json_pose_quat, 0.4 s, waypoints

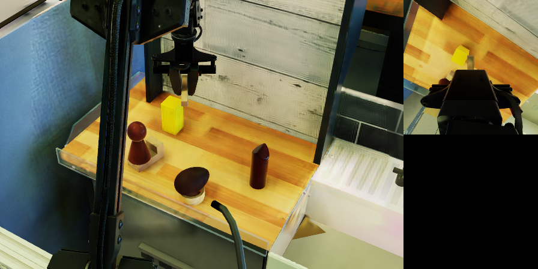R 389 161 110, 2 2 -100, 53 -85 -1, 10. Camera -192 -222 604, 65 39 -65, 52 -86 0
{"arm": {"position": [0.389, 0.161, 0.110], "rotation": [0.008, -0.962, -0.273, -0.011], "gripper": 0.010}}

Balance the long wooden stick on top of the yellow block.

{"arm": {"position": [0.392, 0.187, 0.097], "rotation": [-0.001, -0.960, -0.281, 0.004], "gripper": 0.000}}
